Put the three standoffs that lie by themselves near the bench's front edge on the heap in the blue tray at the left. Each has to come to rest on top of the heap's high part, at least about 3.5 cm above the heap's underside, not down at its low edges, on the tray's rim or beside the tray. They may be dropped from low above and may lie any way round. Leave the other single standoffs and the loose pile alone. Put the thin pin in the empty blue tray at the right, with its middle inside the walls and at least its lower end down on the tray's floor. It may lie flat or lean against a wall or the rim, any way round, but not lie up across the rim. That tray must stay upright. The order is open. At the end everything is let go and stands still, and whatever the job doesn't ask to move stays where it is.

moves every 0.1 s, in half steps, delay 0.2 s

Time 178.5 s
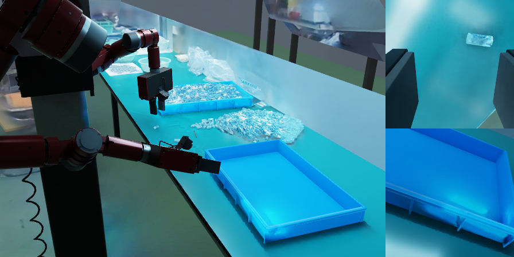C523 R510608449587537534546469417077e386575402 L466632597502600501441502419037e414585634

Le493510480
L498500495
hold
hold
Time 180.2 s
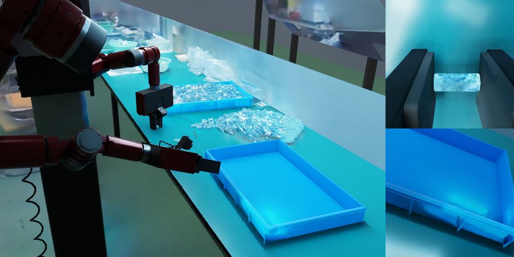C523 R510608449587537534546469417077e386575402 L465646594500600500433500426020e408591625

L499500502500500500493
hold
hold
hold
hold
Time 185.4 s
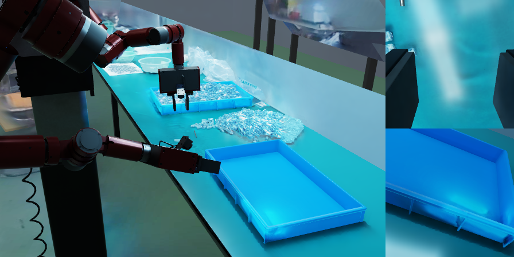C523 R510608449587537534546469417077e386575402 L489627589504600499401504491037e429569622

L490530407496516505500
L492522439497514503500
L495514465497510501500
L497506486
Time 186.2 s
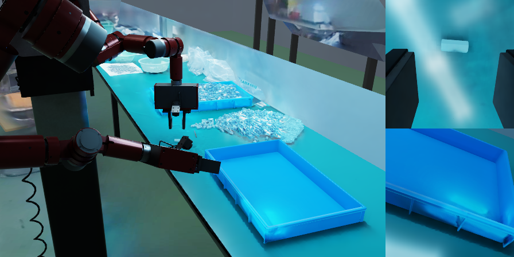C523 R510608449587537534546469417077e386575402 L487633565500600495400500506037e430567604

L500530496500510500500
L498544495502510501500
L498554495502508501500
L497540497
L497522501
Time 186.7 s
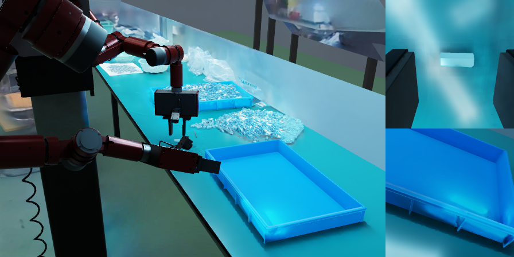C523 R510608449587537534546469417077e386575402 L487641564500600495401501512037e430567603

L500510500499500502476
L500502500499500502476e494504489
L500498500500500500491e492508493
L496502494498498499493
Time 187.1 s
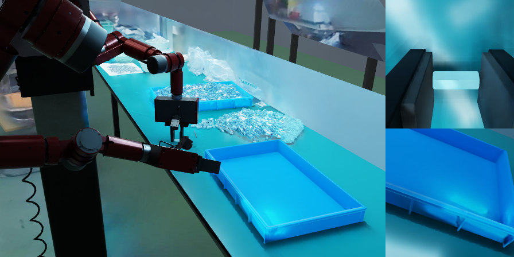C523 R510608449587537534546469417077e386575402 L487645565499600496401500514019e429566601

L500502500500498500493
L499502502500500500493
hold
hold
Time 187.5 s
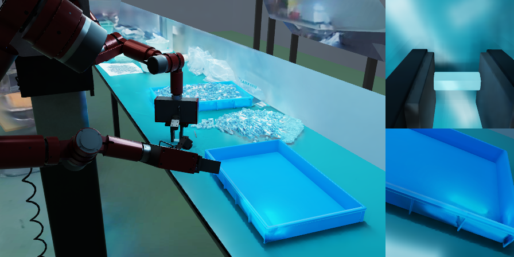C523 R510608449587537534546469417077e386575402 L487645564499600495401500513020e429567600

hold
hold
L501484503
L500470504
L507460542500494500490
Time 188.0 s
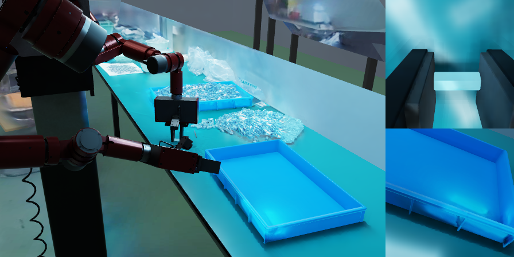C523 R510608449587537534546469417077e386575402 L486644564499600495401500513020e428568602

L512452578501490498490
L515462607503484497504
L516474625503480497500
L518476632504476495490
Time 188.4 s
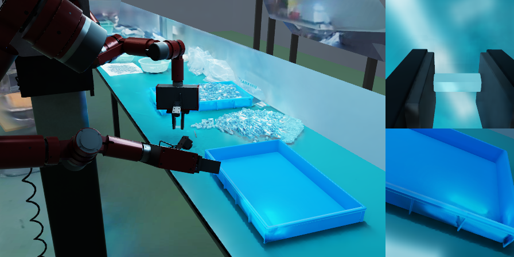C523 R510608449587537534546469417077e386575402 L488636575500600496400500508020e428570609

L517476634504472495490
L517478634502470494504
L517480634503470493500
L514486635505470493490
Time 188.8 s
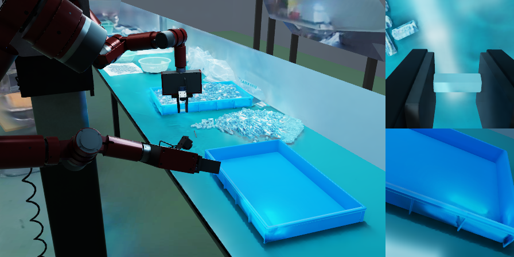C523 R510608449587537534546469417077e386575402 L491630603504600498401503488019e426573625

L514490635504468495490
L516494636502468494504
L516496636503470493500
L514500637503472493490
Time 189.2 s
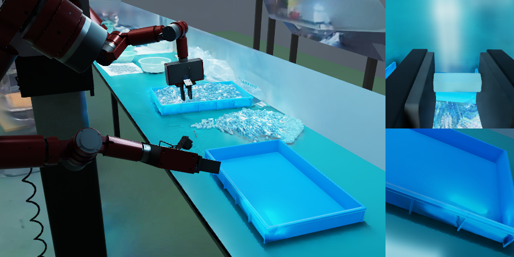C523 R510608449587537534546469417077e386575402 L496628636509600502408509463020e424570639

L514502635500474494490
L512504619500476496504
L509504605501480496500
L506506569501488496490
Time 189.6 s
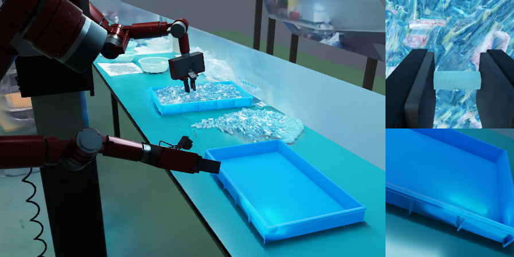C523 R510608449587537534546469417077e386575402 L499629663513599505417513445020e423565649

L503506540501492498490
L501504518500496500518
L500498504500500500518
L500498500500500500506
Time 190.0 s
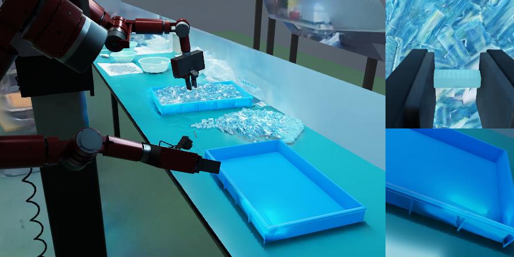C523 R510608449587537534546469417077e386575402 L500630674514599506422515440025e425560652

hold
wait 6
L500494489497504501500
L501488477497508503500
L505484446495512502495
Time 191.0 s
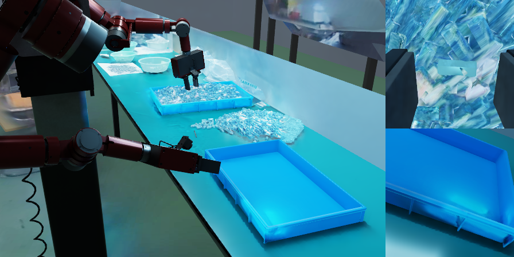C523 R510608449587537534546469417077e386575402 L500629673514599505421514440037e425559651

L505482418493516501495
L506490395490518503500
L508496378490518503500
L509498372488518502494
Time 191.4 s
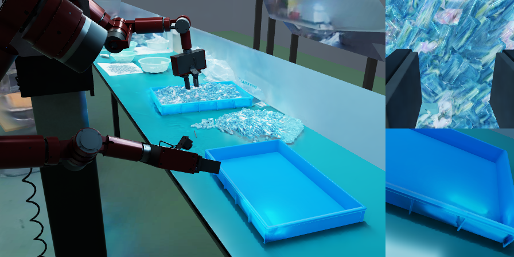C523 R510608449587537534546469417077e386575402 L500626657512599498414509449033e426561647

L505500370488520502494
L504500372488522502500
L506500373487522501500
L506500373487522501495
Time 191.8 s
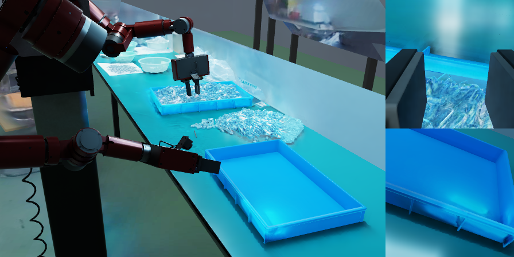C523 R510608449587537534546469417077e386575402 L502626629509599489408504462028e429564637

L506500373488520502495
L506506373489520500495
L504512372487520499500
L502522389489516500500
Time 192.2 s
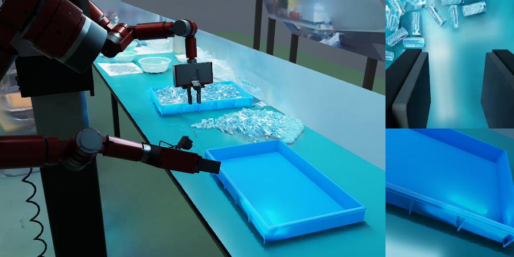C523 R510608449587537534546469417077e386575402 L503627602506597479403501476022e432562626

L503526406492514499500
L501520438492512499500
L500512463494512500500
L500506485497506501500
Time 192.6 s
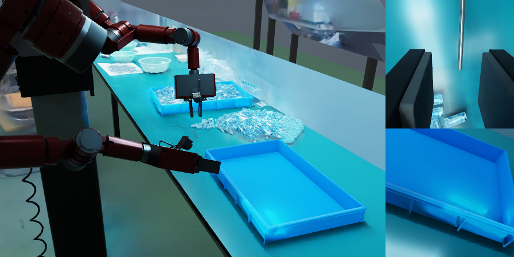C523 R510608449587537534546469417077e386575402 L504631584504596472401500486022e435558616

hold
hold
hold
hold
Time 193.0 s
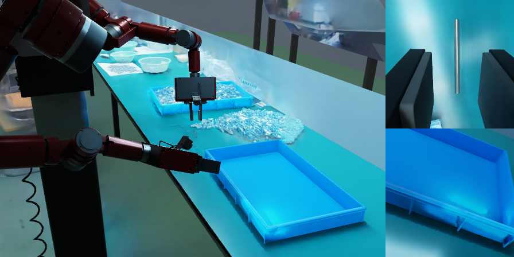C523 R510608449587537534546469417077e386575402 L504633581503595470401500490022e436555614

L499510502510498497494
L497520503519496497494
L493540501522496498494
L492552503527496498495
L493542501518498499500
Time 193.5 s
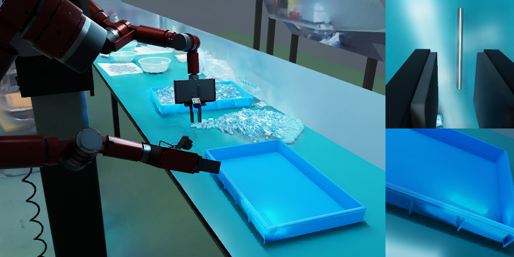C523 R510608449587537534546469417077e386575402 L504636582505598479401503488016e435558612

L494530498507500499500
L498520499
L498516499e511470489
L500506500502500501487e509474493
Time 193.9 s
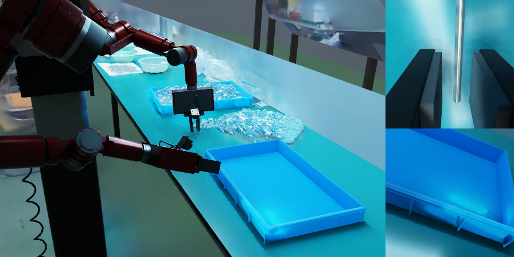C523 R510608449587537534546469417077e386575402 L503644582507599490401506486013e435557607

L500500504502498501487e507482494
L500500500500500500500
L500500500
hold
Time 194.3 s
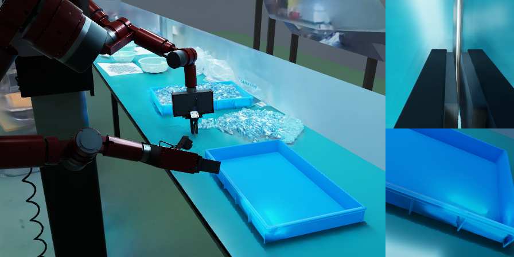C523 R510608449587537534546469417077e386575402 L502645581506599490401505486003e436555606

hold
hold
hold
R498502516499494504493 L500496500
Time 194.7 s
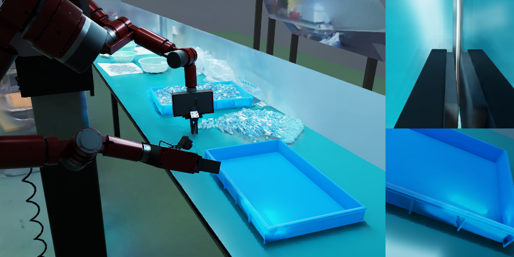C523 R510608449587537534546469417077e386575401 L502646582506599490401505486003e436555606

R496504531498488510493 L500492500
R492506568497482512489e585518418 L499486502
R490508600497476514490e615536428 L499478502497502501498
R486506621497470512488 L496470499496504500498
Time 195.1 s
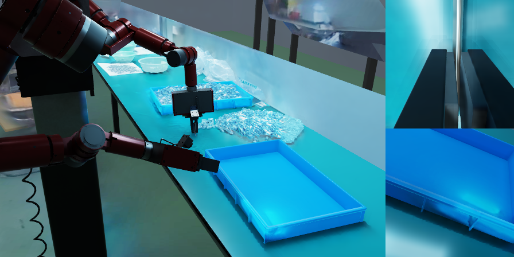C523 R509609455582542538552471420069e393577395 L502644581506599490401505486003e435556608

R481506633499470513490 L493462495496506500498
R478508635501468513488e643554510 L483462489493508501498
R475506637504464512490e647544521 L475458481493508501498
R472506629504464510488 L465466475492508503498e488528525
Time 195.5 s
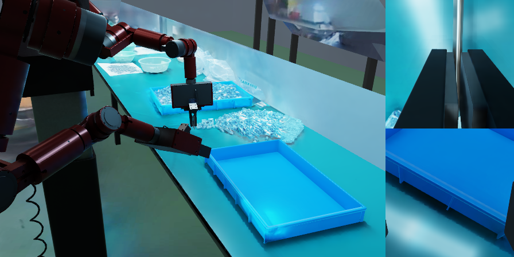C523 R504613481567553553571478433053e418587390 L501636580505599486401504491003e434561612

R467506629507464509490 L456472469490510503498e485530522
R463508630510466508489e606518553 L456480471491512501498
R460508626510466508490e606508553 L453486466491510501498
R455510622509466506488 L458490470492510503498
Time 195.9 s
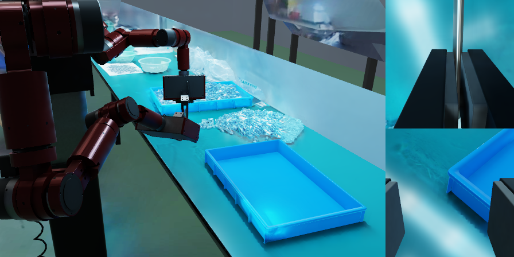C523 R496616509544555571588489454037e442595398 L492629574502598480400502498003e431567616

R452508623514470503490 L463494474492510503498
R451508612514474503495 L471496480491508501498
R452508597512476503500e559494558 L478498485491508501498e483522493
R467504566512480503500e562484534 L485498490496506500498e489514489
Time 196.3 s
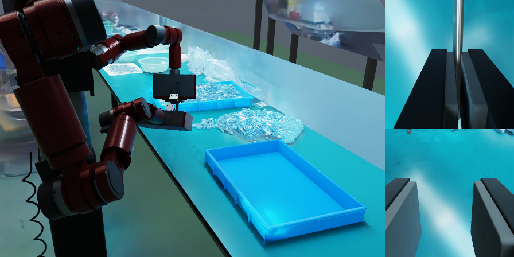C523 R484619539520549585598497478022e460596412 L483626567499596472400500506003e427573617

R485504537508484501500 L489498489496504500498
R496504516504494501500 L496500499
hold
Re509496499
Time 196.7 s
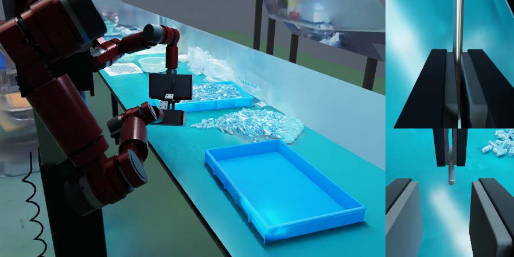C523 R479620549509544589599501489022e467595418 L481626566497595470401500510003e425575617

Re509496499
hold
hold
hold
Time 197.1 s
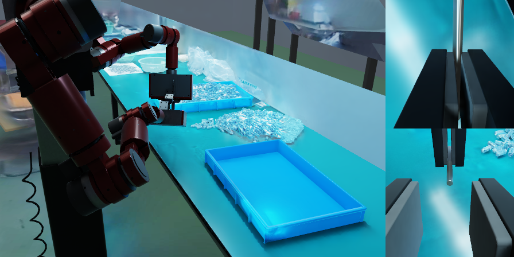C523 R479620549509544589599501489022e468595418 L481626566497595470401500510003e425575617

hold
hold
hold
hold
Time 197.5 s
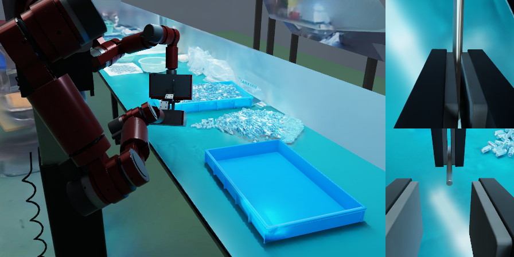C523 R479620549509544589599501489022e468595418 L481626566497595470401500510003e425575617

R502506512
R504512523
R503514536
R504518543e513498542
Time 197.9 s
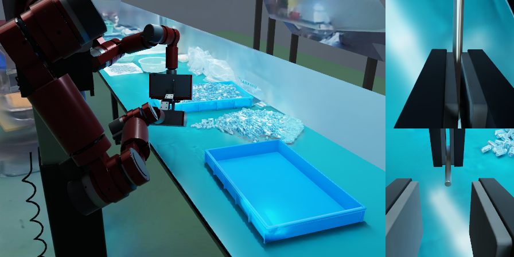C523 R480621551510544589599501489022e469595421 L481626566497595470401500510003e425575617

R502512533e516496530
R503508519
R501504509501500498478
R499500502500500500478
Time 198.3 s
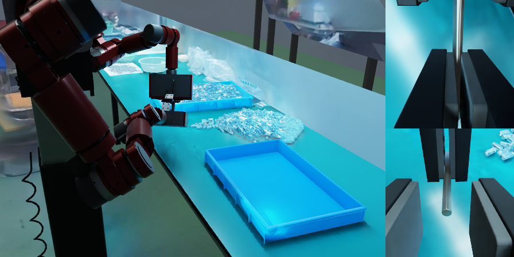C523 R480624557509544589599501489022e470595426 L481626566497595470401500510003e425575617

R498500499500500500495
hold
hold
hold
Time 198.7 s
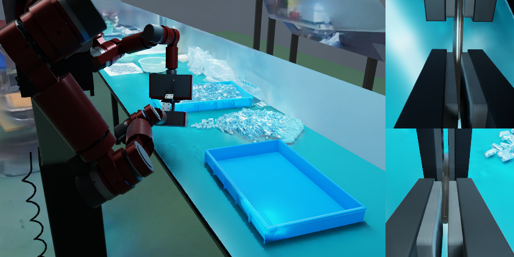C523 R481624558510544589599500489003e470595427 L481626566497595470401500510003e425575617

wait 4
L500500500500500500518
L500500500500500500518
L498500499500500500507
hold
hold
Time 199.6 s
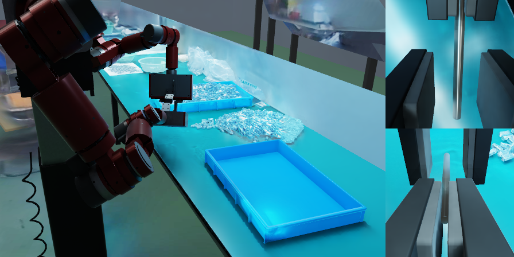C523 R480624558510544589599500489003e469595427 L481626566497595470401500510020e425575617

hold
R501494487 L501492509
R500488474497500501498 L503482519
R523486443492508503498 L507468537
R546482419492514503498 L507454552
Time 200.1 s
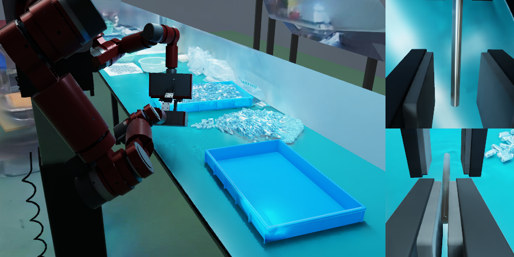C523 R480623556510544589599500489003e470594424 L481625567497595470401500510020e425575618

R578494415490520504498 L505464541
R602506414487524506498 L504478527
R609506417488528504498 L503488514
R613510418488530504498 L503496503
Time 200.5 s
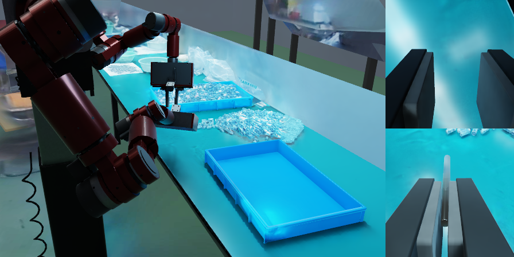C523 R495622538520552583597503475003e474590412 L482617576497595470401500510020e426573622

R609510421490530504498
R610510419490532503498
R602532423493530501498
R594554428494528500498
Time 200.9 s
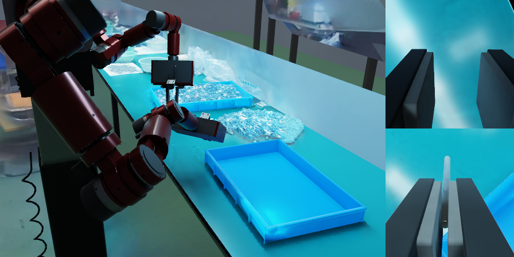C523 R516624522535559573590503456003e476587405 L482616577497595470401500510020e427573623

R565562446496524500498e464522503
R538562466497520501498e457530515
R516546481497512501498
R506526491
